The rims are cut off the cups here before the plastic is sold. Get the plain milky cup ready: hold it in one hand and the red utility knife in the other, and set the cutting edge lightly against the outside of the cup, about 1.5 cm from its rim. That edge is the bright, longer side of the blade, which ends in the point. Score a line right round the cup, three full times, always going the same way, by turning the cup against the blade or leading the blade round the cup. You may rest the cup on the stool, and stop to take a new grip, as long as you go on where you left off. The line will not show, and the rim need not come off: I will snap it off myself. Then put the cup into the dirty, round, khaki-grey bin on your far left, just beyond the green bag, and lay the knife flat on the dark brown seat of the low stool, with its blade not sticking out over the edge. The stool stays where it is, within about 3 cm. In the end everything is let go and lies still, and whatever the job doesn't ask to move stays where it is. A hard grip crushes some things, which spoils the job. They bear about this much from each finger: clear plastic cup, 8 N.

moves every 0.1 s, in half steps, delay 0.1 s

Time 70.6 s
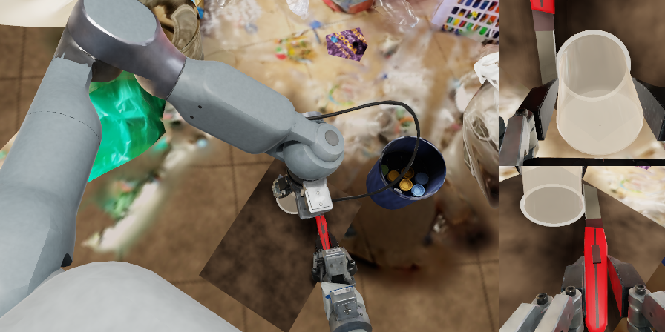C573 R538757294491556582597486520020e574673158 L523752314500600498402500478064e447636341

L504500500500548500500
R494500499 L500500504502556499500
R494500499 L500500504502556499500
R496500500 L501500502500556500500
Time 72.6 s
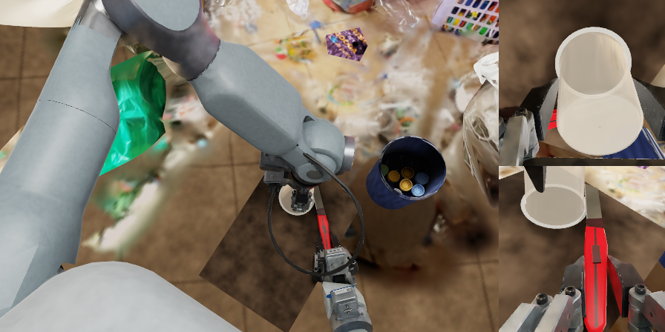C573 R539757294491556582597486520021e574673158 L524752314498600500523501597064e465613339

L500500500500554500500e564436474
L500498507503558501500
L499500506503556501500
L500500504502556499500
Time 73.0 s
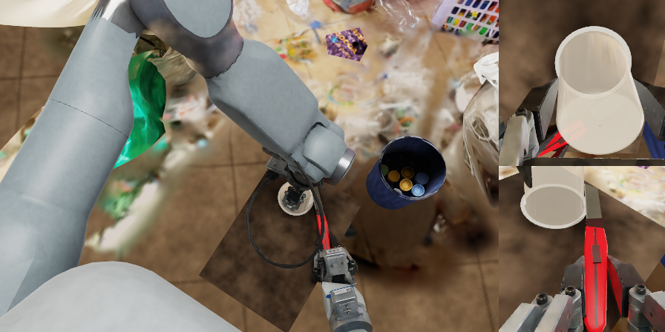C573 R538757294491556582597486520021e574673158 L524752314498600500555501583064e473604336

L501500502499556498500
L501500502500556500500
L501500502502556499500e503498498
L501500502502556499500e493506504
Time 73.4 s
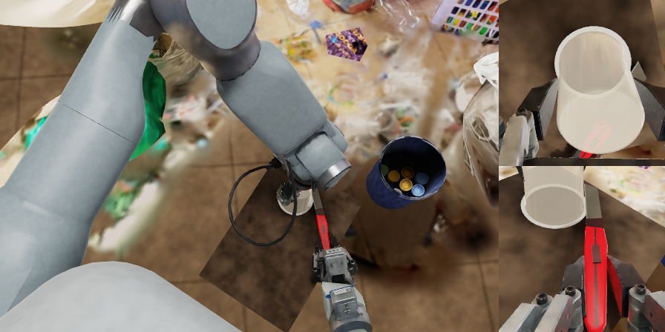C573 R538757294491556582597486520021e574673158 L524752314498600502584501554064e479599332

L502500496497554499500
L504498495497556499500
L504498502500556500500e500500500
L502500503502556499500e492506505
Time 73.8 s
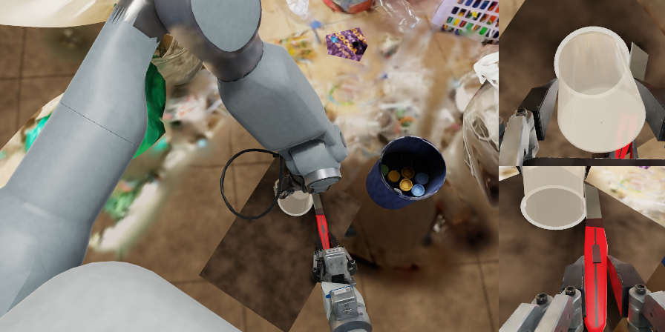C573 R538757294491556582597486520021e574673158 L524752314499600501599501515064e480598331

L504500500499552498500
L502500496499532498500
L503500501500510500500
hold
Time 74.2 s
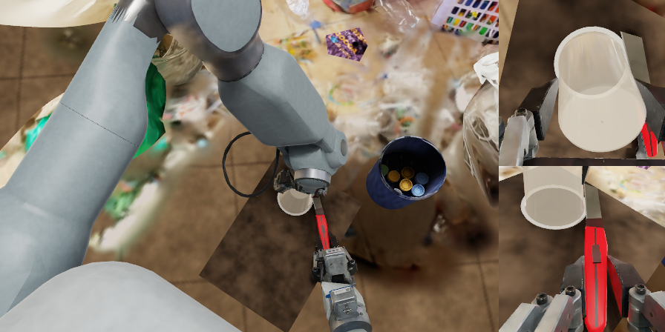C573 R538757294491556582597486520021e574673158 L524752314500600501599500487064e480598331

hold
hold
hold
L497502499502496499526
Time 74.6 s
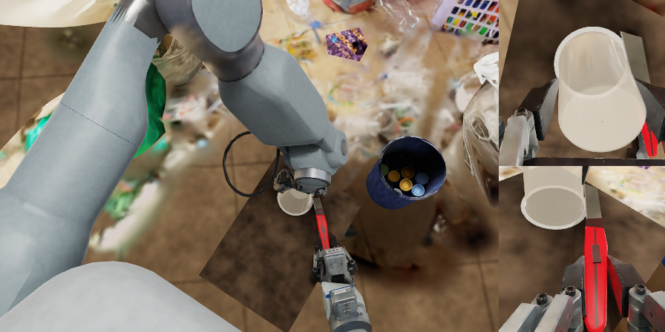C573 R538757294491556582597486520021e574673158 L524752314500600501599501487064e480598331

L492504498502494499526
L489504493498496501519
R506498501 L490502495498494501505e482514513
R506498501 L492502498498492501500e481514514
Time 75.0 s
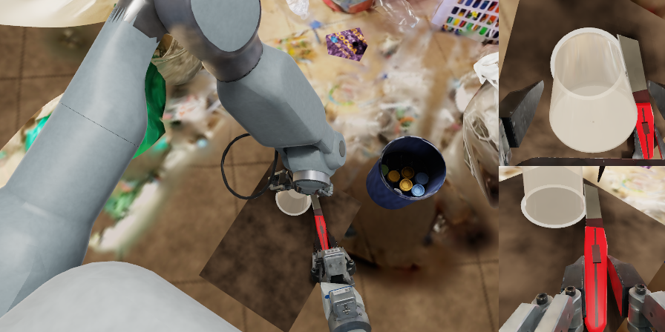C573 R537758294490556582597487521021e574673158 L524752314501600502599500489089e479599331

R506498501 L492502495498452501500
R504500500 L494502494499412503500
L496502493498398501500e428568540
L499502491497398499500e422576537
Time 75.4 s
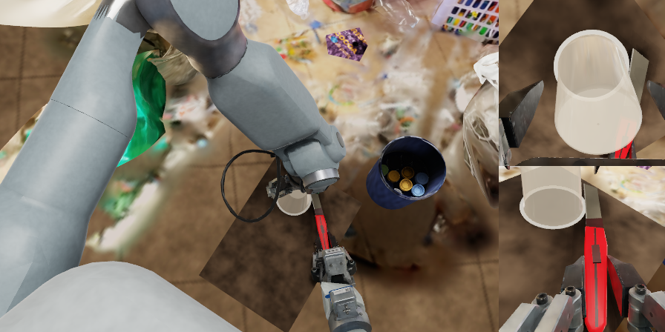C573 R538757294490556582597486521021e574673158 L524752315499600503595500532089e473604336

L498502489497396499500
L500502488497398499500
L498502489497398499500
L493500504501390502500
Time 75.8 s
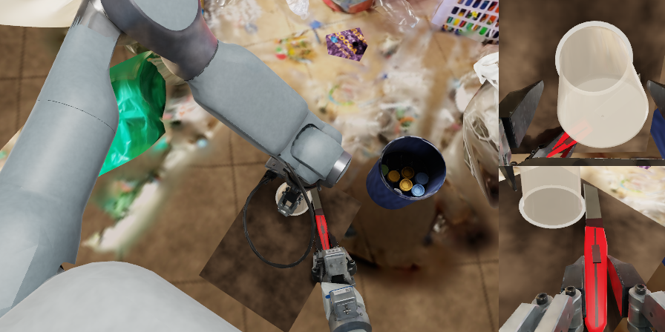C573 R538757294491556582597486520021e574673158 L525752313500600499544501590089e461616341

L488502507502380503500
L486502500499374503500
L487502494498370504500e485520502
L485502495498370504500e487518501
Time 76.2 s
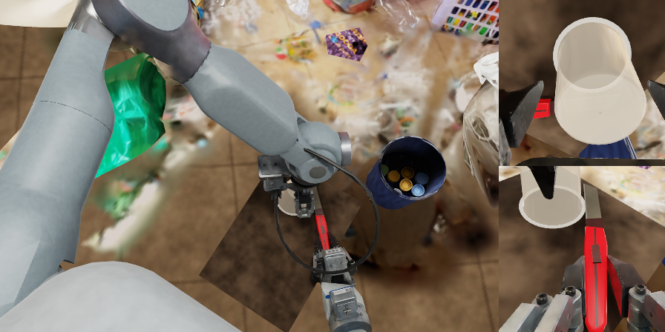C573 R538757294491556582597486520021e574673158 L525752314500600500482500598089e458620341

L488500500500374504500
L491502496499390503500
L499502494497396499500
L498502497497396499500e457556499
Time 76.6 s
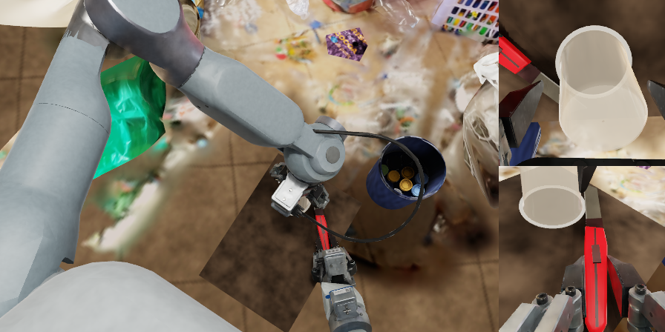C573 R538757294491556582597486520021e574673158 L523752314499600499409500541089e454627341

L499502498499396498487e457560496
L500502493499398498487
L499500491497442499490
L500500493497486499500
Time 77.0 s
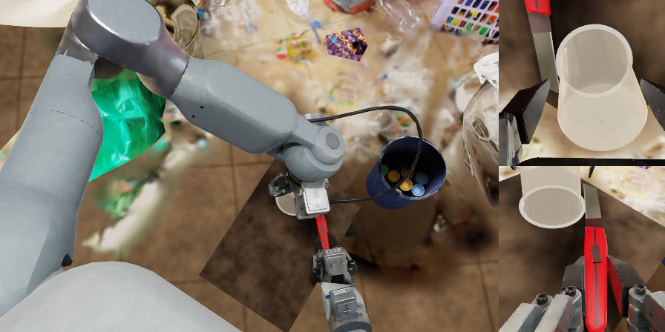C573 R538757294491556582597486520021e574673158 L523752314500600499402500482078e448635341

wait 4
L496500498
L495500496
L498500497500500500485
L500500500500500500485
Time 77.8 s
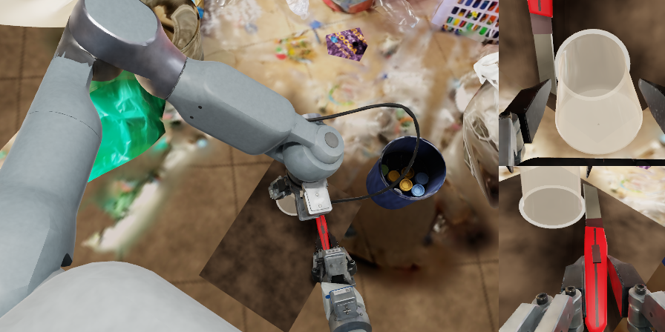C573 R538757294491556582597486520021e574673158 L522752313500600498402500479075e447636341

L500500500500500500489
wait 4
L505500504
L510500505
L511500507
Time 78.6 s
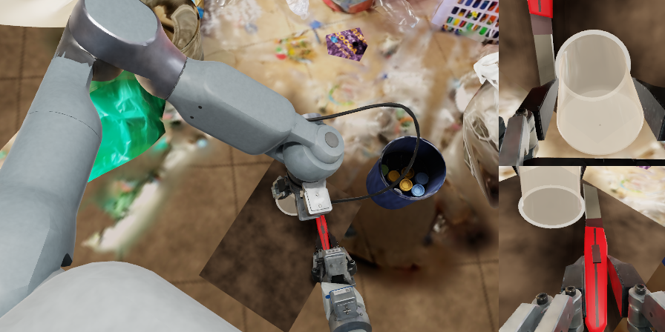C573 R538757294491556582597486520020e574673158 L523752313500600498402500479064e447636341

L507500503500522500500
L504500502500546500500
L501500502502556499500
R496500500 L499500503502556499500
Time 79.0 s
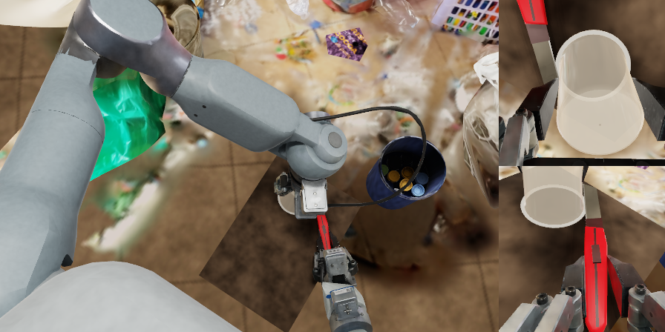C573 R539757294491556582597486520020e574673157 L524752314500600498400500500064e449633341

R496500500 L501500502500556500500
L503500501500556500500
L503500501502554499500e510490501
L504500500502554499500e507492500
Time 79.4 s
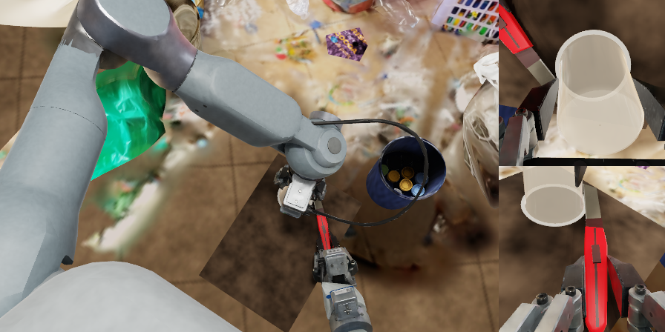C573 R539757294491556582597486520020e574673157 L523752314499600498408500540064e452629341

L504500495500556500500
L504500495499556498500
L506500499499554498500
L504500500500554500500
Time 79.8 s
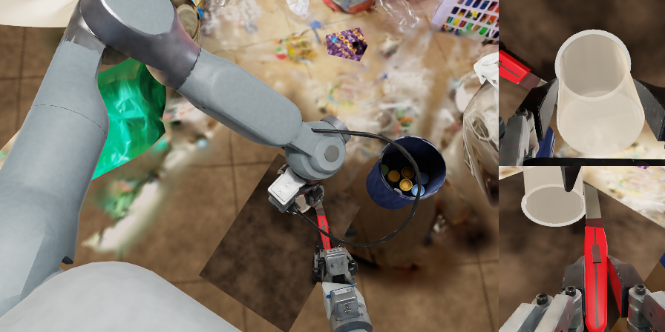C573 R539757294491556582597486520020e574673158 L523752315499600499431500573064e454626341

L505498497500556500500
L505498497500556500500
L505498497500554500500
L505498497499554498500
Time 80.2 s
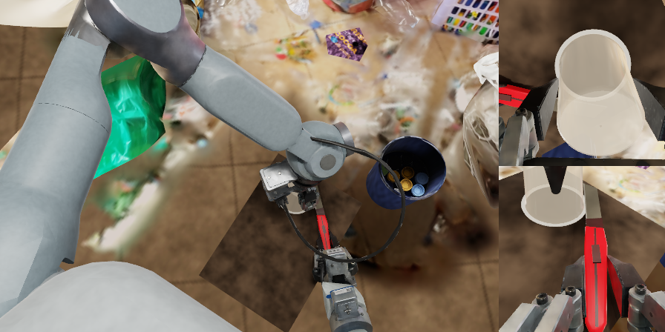C573 R539757294491556582597486520021e574673158 L523752315498600500466500594064e456623341

L505498497499554498500e535456495
L505498497500554500500e544446491
L503498501500556500500
L501498502500554500500
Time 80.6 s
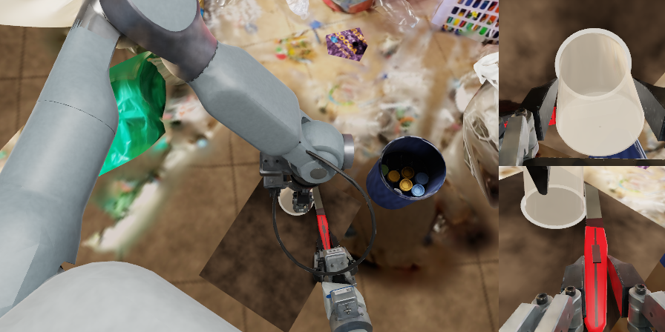C573 R538757294491556582597486520021e574673158 L524752314498600500506501600065e462616340

L501498502502554499500e550444483
L503498501502556499500e564434474
L500498504502556499500
L501498506500554500500
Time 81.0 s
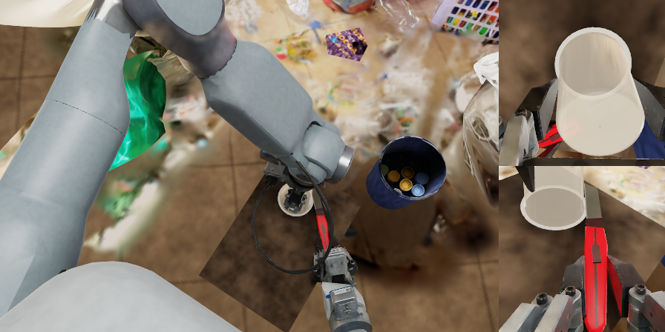C573 R538757294491556582597486520021e574673158 L524752314498600500545501590065e470607337

L502500503500556500500
L503498505502556499500
L502498503502554499500
L503498501502554499500e508494495
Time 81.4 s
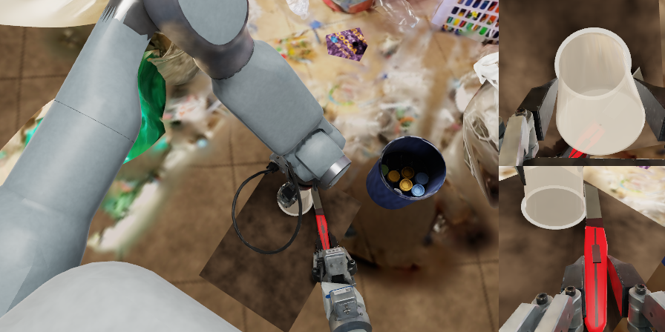C573 R538757294491556582597486520021e574673158 L524752314499600501576501565065e477601333

L503498501500532500500e495504503
L505500497497508499500
L506498499
L506498501
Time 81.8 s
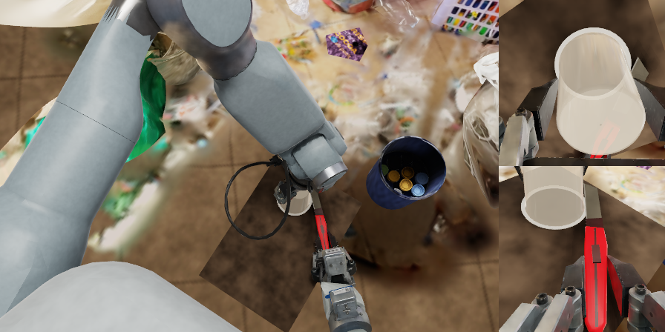C573 R538757294490556582597486521021e574673158 L524752314498600501587501549065e478600333

L506498501
L506498501
L506498501
L504498500
L503498501
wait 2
R510500501 L492500498
R518500503 L483500496
R517500504 L481472500503500501500e461492517
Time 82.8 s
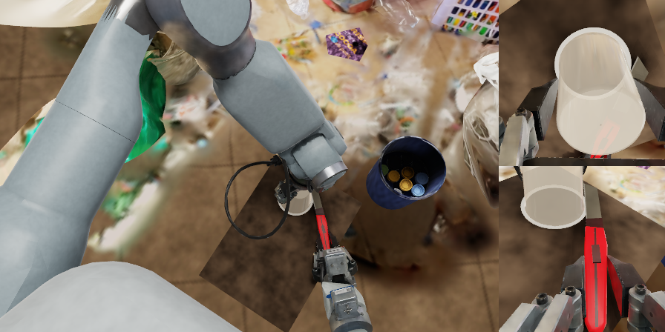C573 R538757294490556582597487521021e574673158 L524752314499600501587500549065e477599333

R513498506 L482444504e454474517
R508496505 L491434501501498502500
R487496506499500506490 L477454524504500502500
R466496507496498512490 L456474544
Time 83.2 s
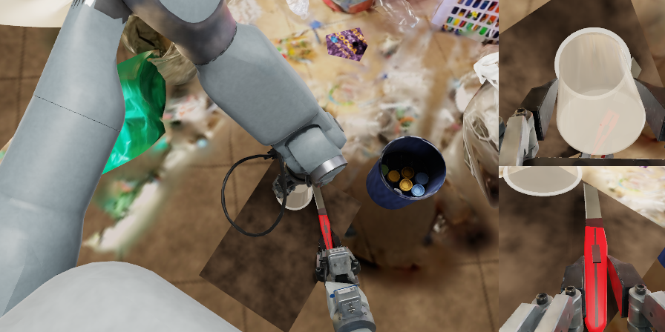C573 R540758294490557582597487521021e575672158 L522742316500600503587499549065e470594335

R454494510497496514490 L447486554502498503500e448484516
R461496510497496511490 L447490554503498505500e448490516
R468504506496496509490 L448492553
R472506504498498508490 L450494552502500503500
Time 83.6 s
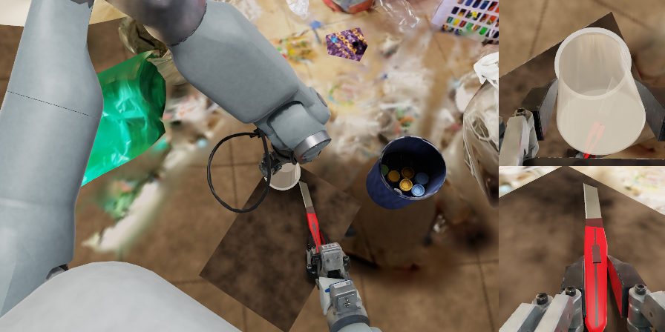C573 R532758295483558580597496523021e574674159 L515738327499600505587498549064e461590337

R485508502 L446494557
R493508500 L446492557504498502500
R497508499 L447492559
R498504501 L448494556504498502500
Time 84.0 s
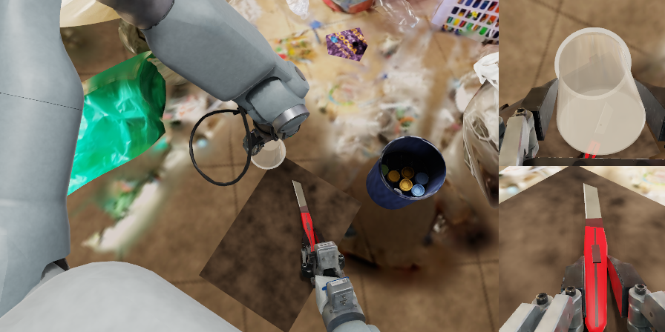C573 R530759296482558580597499523021e573675160 L506736338499600508587497549064e453586338

L446494557
L448494556502498503500
L447492559503498505500
L448492561
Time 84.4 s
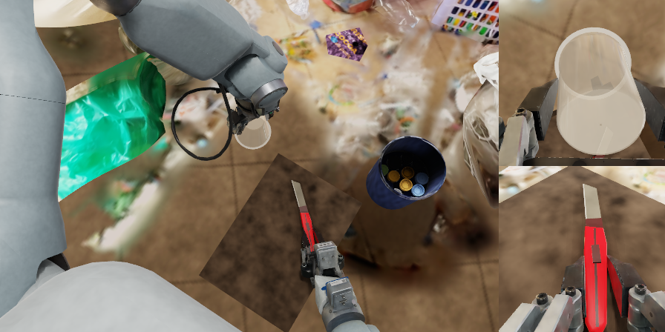C573 R530759296481558580597499524021e573676160 L498734349498600510587497548064e447584338

L450492559504498502500
L448492561
L446492557504498502500
L447492559
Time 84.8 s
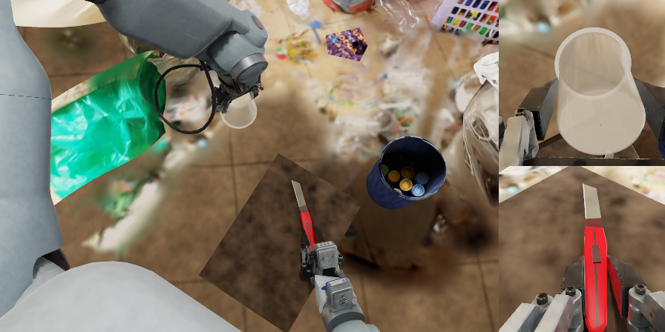C573 R530759296481558580597499523021e573676160 L490732361498599512588496548064e441582338

L448494556502498503500
L446492562
L447492559504498502500e495488496
L448492561505498504500e501486494
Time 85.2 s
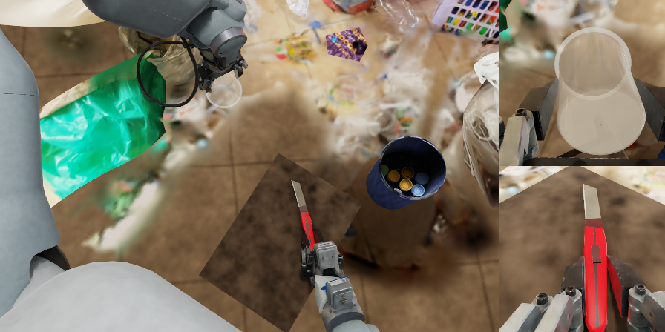C573 R530759296481558580597499524020e573676160 L482729372497599514587496548064e436581337

L447492559
L448492561504498502500
L445494560
L447496559504498502500e509498499
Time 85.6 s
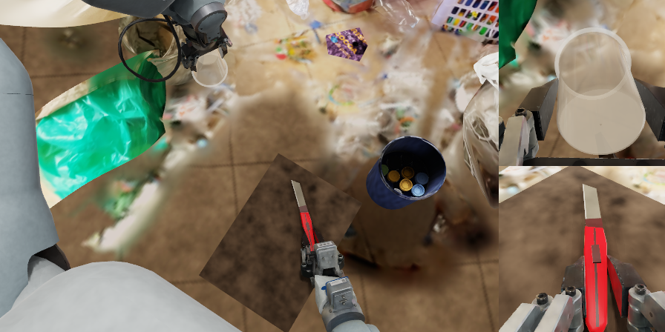C573 R530759296481558580597499524020e573676160 L473727384497599516588495548064e435579337

L448498561e518496498
L448498561505498504500
L445500563505498504500
L446504557
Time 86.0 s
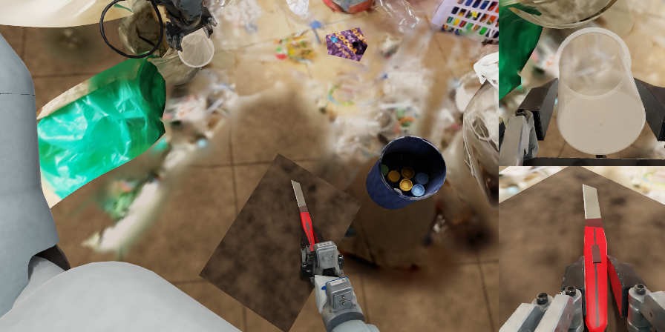C573 R530759296481558580597499524020e573676160 L464726397496598519588494548064e435580337

L444504558502498503500
L445504560504498502500e505518508
L446504557e507518507
L444510558503498505500
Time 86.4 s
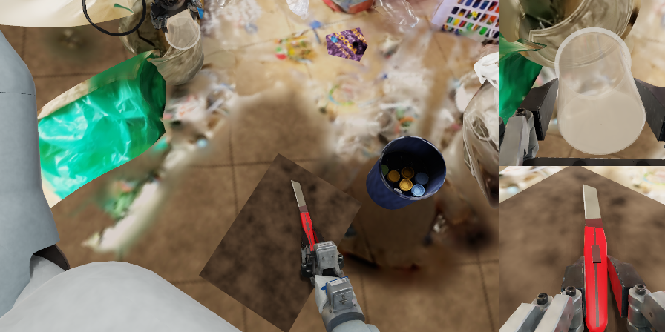C573 R530759296481558580597499524020e573676160 L457726407496598520588493548064e434583338

L448516561505498504500
L448520556
L455540545
L464558537
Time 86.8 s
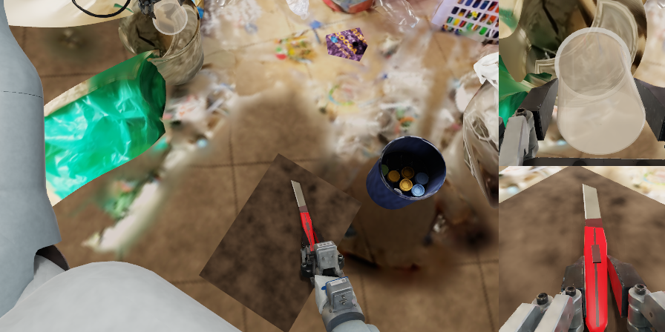C573 R530759296481558580597499524020e573676160 L449729418495597522588493548064e435591341

L473566524501498502500
L482568516
L489572509
L494576501
